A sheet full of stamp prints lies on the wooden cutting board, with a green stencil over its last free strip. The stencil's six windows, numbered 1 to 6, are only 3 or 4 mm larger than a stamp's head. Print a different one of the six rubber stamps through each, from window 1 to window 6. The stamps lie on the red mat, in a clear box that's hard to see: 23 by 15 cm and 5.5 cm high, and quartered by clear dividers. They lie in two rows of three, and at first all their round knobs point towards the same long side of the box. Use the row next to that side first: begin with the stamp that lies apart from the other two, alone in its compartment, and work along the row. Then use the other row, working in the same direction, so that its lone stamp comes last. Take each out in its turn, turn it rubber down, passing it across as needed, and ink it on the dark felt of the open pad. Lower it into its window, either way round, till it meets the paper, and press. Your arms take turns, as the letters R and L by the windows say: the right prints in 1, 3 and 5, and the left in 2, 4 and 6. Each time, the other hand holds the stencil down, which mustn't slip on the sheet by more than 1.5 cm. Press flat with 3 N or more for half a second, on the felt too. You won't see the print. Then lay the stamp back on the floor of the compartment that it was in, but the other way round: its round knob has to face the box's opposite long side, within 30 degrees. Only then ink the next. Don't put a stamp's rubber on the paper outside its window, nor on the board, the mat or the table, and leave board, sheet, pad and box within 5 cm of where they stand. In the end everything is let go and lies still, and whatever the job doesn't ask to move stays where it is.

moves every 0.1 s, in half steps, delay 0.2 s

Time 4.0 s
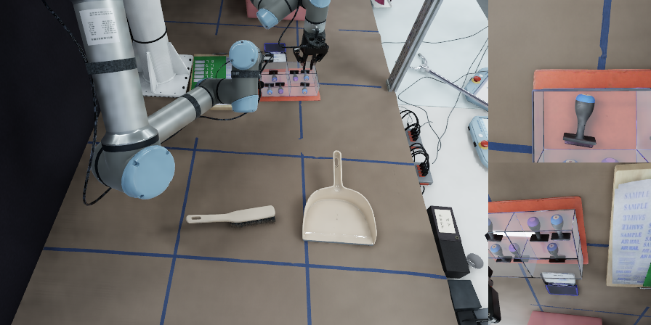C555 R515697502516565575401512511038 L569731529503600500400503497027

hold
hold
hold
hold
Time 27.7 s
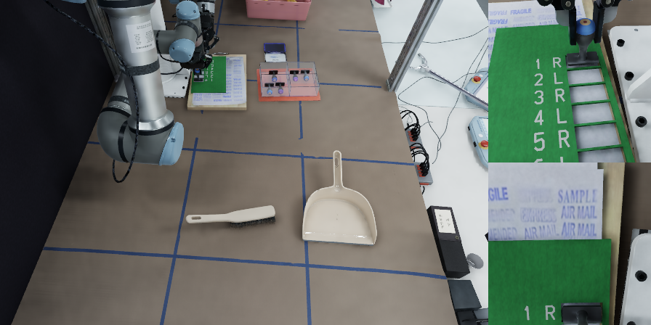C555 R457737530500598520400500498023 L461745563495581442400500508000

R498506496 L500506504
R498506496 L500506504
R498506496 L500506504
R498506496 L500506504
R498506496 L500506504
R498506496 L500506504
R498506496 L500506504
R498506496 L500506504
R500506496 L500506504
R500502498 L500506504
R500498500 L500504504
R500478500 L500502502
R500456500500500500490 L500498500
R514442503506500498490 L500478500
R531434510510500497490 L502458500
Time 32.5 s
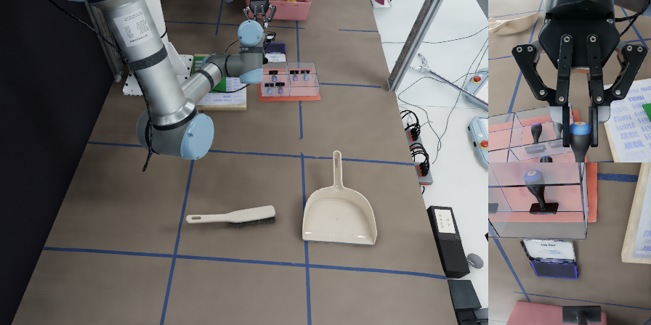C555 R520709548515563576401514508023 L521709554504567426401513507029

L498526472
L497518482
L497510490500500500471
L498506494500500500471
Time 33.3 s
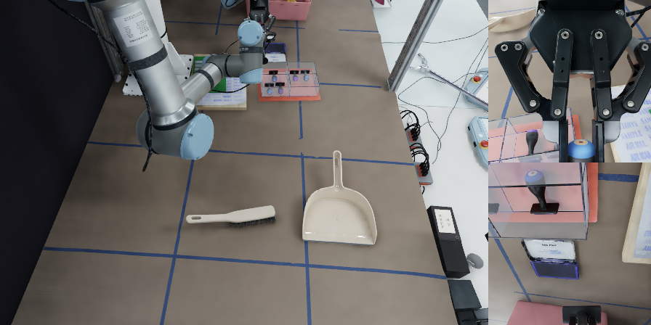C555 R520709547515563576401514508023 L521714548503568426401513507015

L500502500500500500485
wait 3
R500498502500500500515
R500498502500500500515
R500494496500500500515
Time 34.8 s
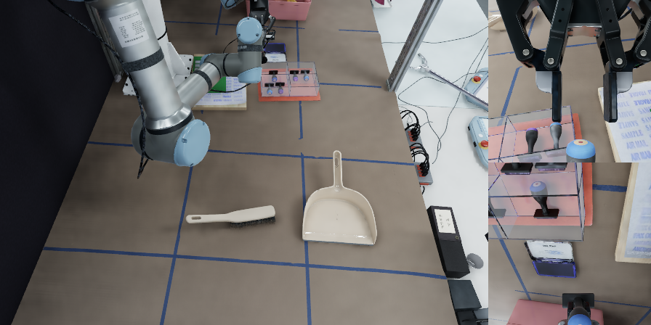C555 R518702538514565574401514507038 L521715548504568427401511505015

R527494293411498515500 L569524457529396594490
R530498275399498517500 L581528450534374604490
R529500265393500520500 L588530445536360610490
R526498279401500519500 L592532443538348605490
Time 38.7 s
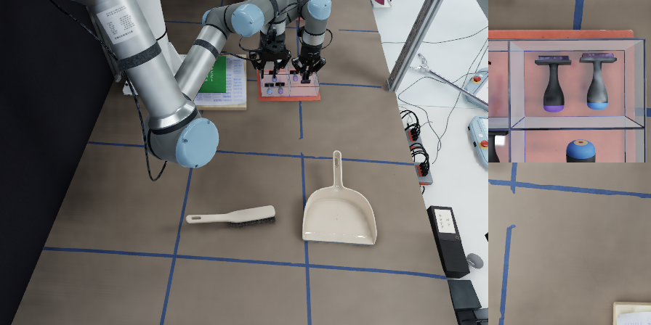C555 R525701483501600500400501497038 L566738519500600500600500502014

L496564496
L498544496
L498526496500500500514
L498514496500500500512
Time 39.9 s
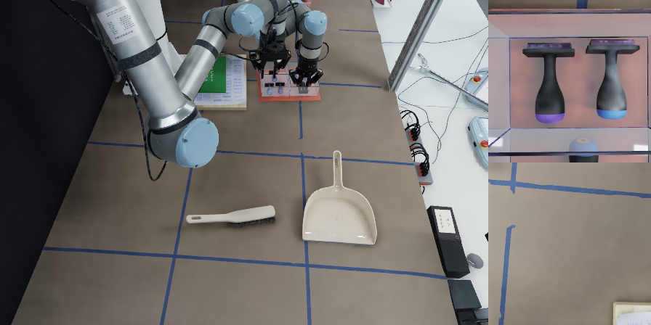C555 R525701483501600500400500497038 L566749518500600500600500502026

hold
L500492502
L500484502
R500502502 L500450502
L500420504
R505516520500502498500 L499390510498508500500
R513528537502502496500 L495368514496514500500
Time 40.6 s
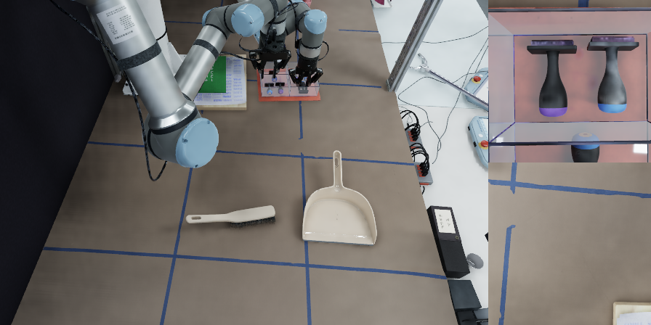C555 R525701483500600500400500497038 L565746517500600500600500502026

R526556576501502490489 L468372534482540497500
R538580609501502484489 L444382552469564494500
R549604641501502480489 L408394581451568490500
R554618662500502476490 L377402605437564487500
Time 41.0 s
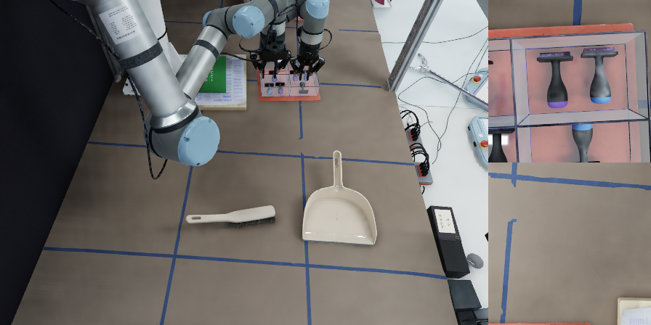C555 R527705489503600500400503498038 L563731519500600496600499492026

R557626670500502474495 L355404621425544488511
R557626674500504474500 L339402632417528490511
R547610651500504478500 L332400637413514494511
R540592627501502480500 L328398639410508497511
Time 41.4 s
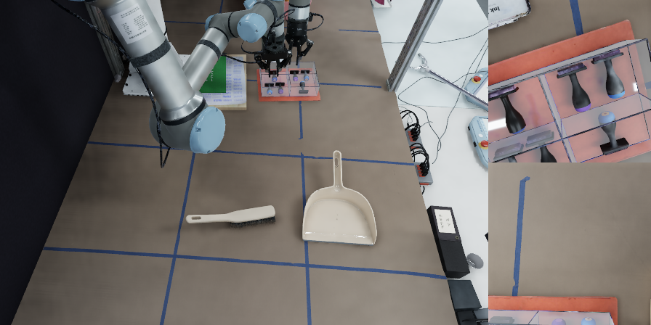C555 R534719508513599500401513499027 L549720531501595469595489470026

R527564588501502486500 L339406630418504500500
R516540557501500492500 L348414620424502502500
R510522531 L385432593442502502500
R505510516 L417450568458500501500
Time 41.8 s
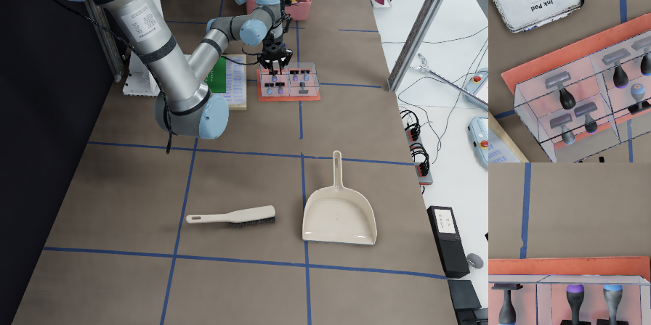C555 R539730522520598500402520500027 L530709546501578437594477473037

R503504508 L449468542474500500500
R500502504 L470482524486500499500
L485492513494500500500
L492496507
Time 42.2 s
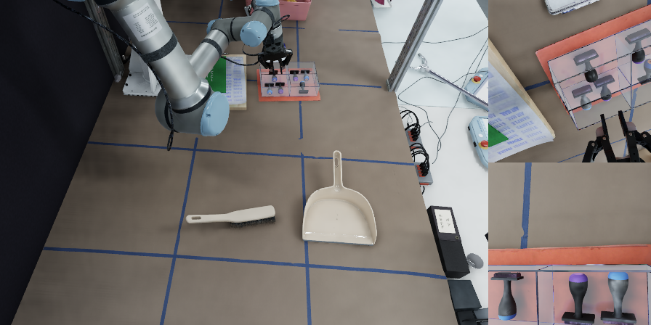C555 R539731524521598500402521500027 L520704554501566425594473477037

L496498504
L498500504
hold
hold
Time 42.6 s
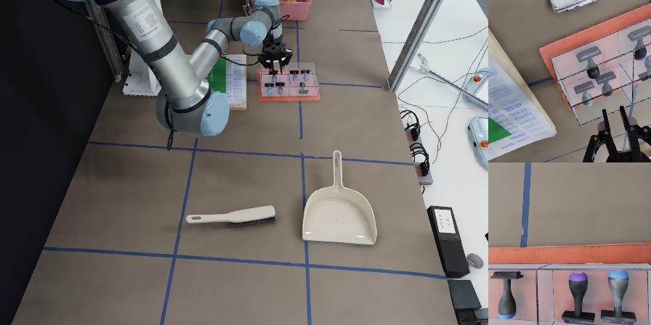C555 R539731524521598500402521500027 L519703555500566424594473477037

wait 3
R500500500500500500495
R500500500500500500495
R504508494500502500495
R507514487
R513538487
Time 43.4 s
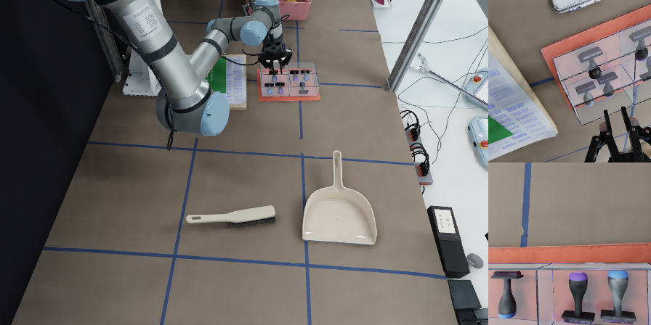C555 R539731524521598500402521500024 L519703555500566424594473477037

R517560487
R521580488
R523594492
R522588494
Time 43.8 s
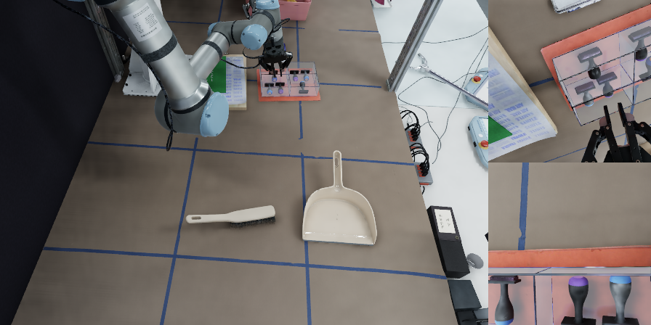C555 R540736523521598500402521500022 L519703555500566424594473477037

R518580497
R512556501
R508536501
R504520502500502500478
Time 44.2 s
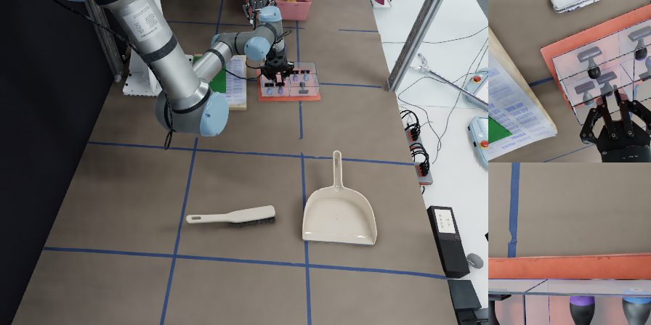C555 R543746522521598500402521501022 L519703555501565424594473477037

R502510502500502500478
R502504502500500500478
hold
R500500502500500500485
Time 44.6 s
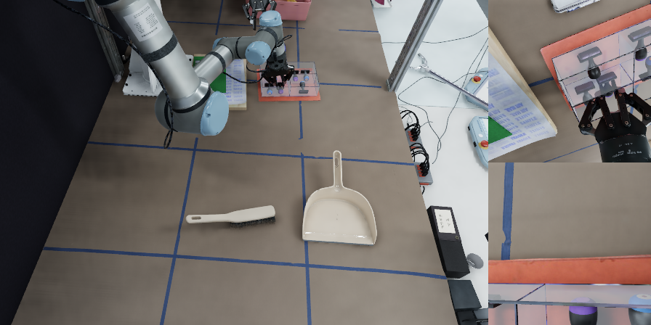C555 R543749522521598500402521501015 L519703555501566424594473477037

R500500502500500500485
R500500500500500500485
hold
R498494500
R496486498
R488454499
R482422499
R478396498500498500490
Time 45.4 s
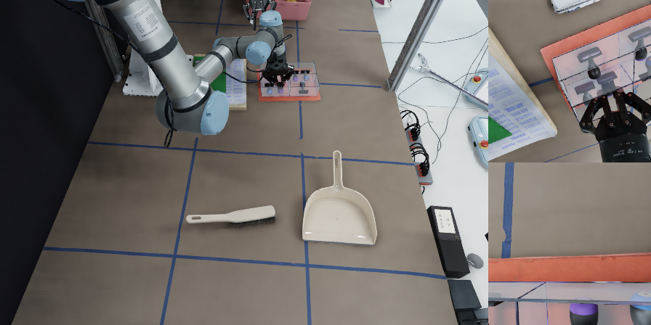C555 R543748522521598500402521501015 L520703555501566424594473477037

R474376498500496500490
R476384502500474500490
R474402506502454500490
R473426516504414496490
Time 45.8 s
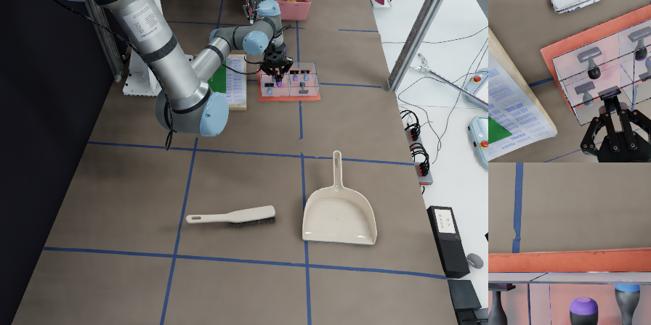C555 R540736523521598500402521500015 L520703555501566424594473477037

R470444524507380491490
R468456532509352483490
R465462539510334475490
R465464541509324465490
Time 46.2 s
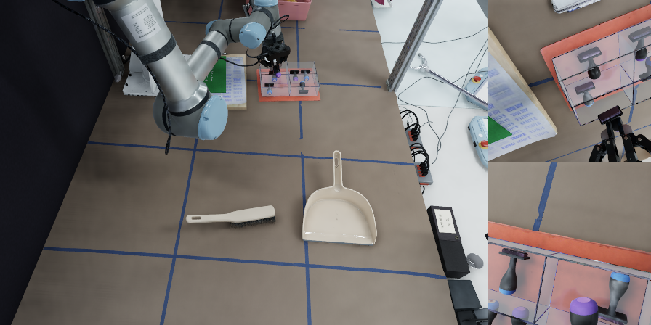C555 R536727525520597510410523464015 L520703555501566424594473477037

R463466543511320455490
R463466543510320445490
R463466543511320435490
R463466543512324425490
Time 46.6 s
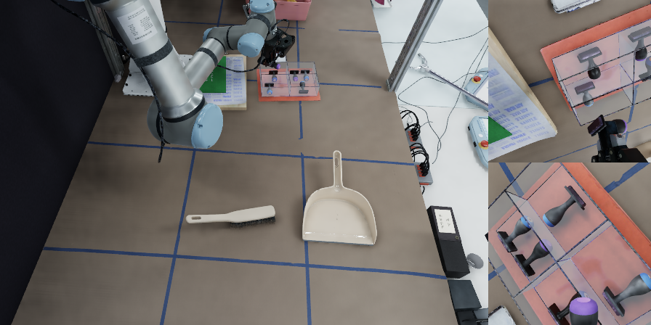C555 R532724531519594530461535415015 L520703555501566424594473477037

R461466543514328417490
R461468543513332407490
R459470543515338401490
R459470541514346393490 L500500498
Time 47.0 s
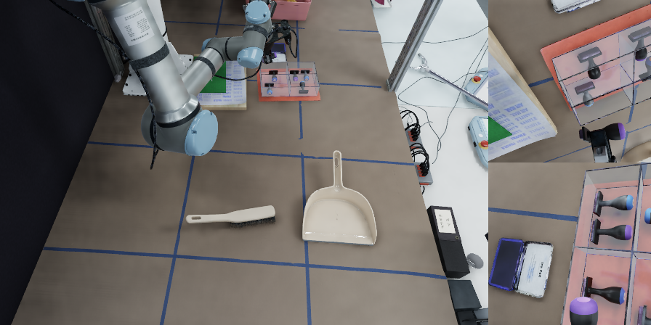C555 R527720536518585549538540417015 L520703555501566424594473477037

R459470541514354389490 L500498498
R464474535515378399490
R470478528513398409490
R479484520509430435490
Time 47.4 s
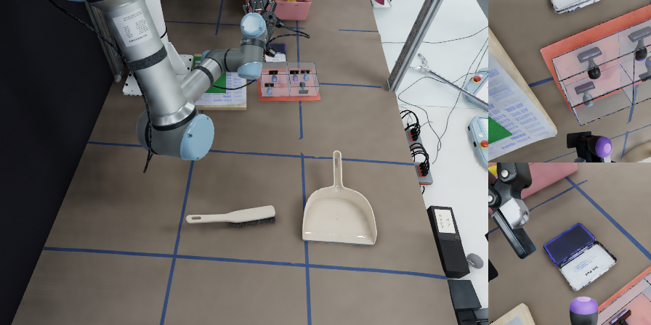C555 R523716541516574566592514462015 L520703555501566424594473477037

R485490511507456457490
R490494507504474476490
R494498502501488488490
R498498500500494494490
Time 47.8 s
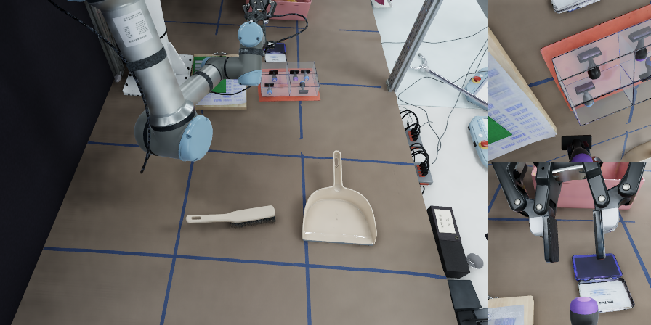C555 R520714544515567573599489490015 L520703554501566425594473478037

hold
hold
hold
hold
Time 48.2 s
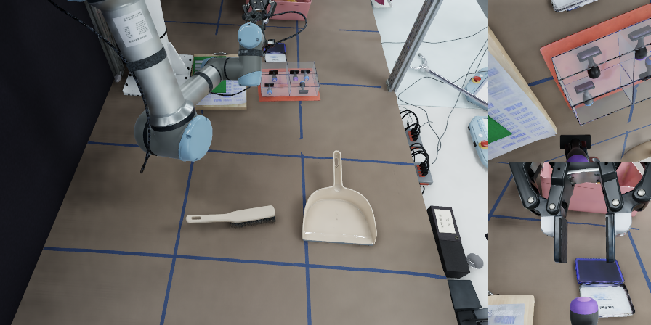C555 R520715544515567573599487492015 L519703554501566424594473477037

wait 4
L498502496
L497502490504498500500
L496516476
L497528462506498500500
L498538450
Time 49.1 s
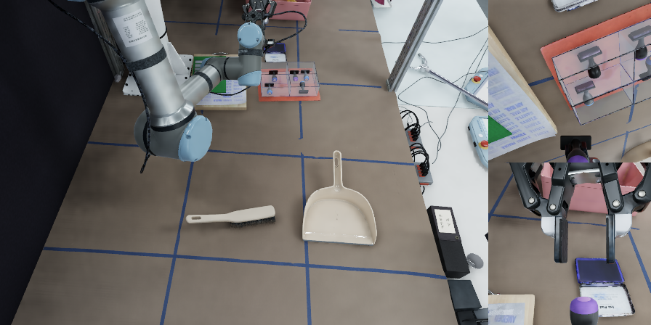C555 R520714544515567573599487492015 L519703554501566425594473478037

L500550444
L500544452
L501538462
L500526474
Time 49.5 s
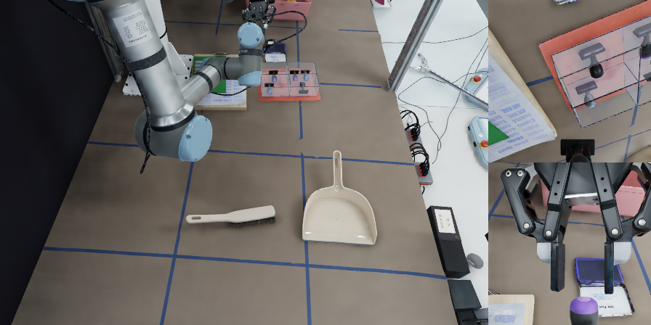C555 R520714544515567573599487492015 L519708548501567426594474478037

L501516484
L501508492500500500463
L502504496500500500463
L502502498500500500463
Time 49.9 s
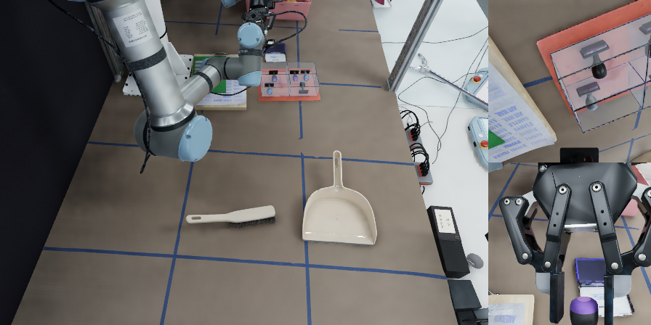C555 R520714544515567573599487492015 L519710545501568426594474478037

hold
L500502500500500500476
L500502500500500500477
L498500500500500500477
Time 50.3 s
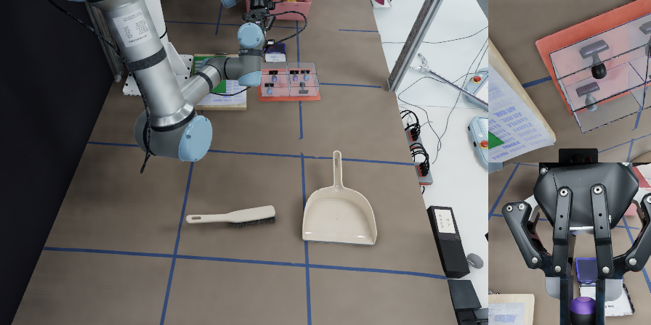C555 R520714544515567573599487492015 L519711545501567426594474478023

R500500502502500500514
R498500502502500500514
R498496496502500500514
R497492492500500500514
R494478472500500500513
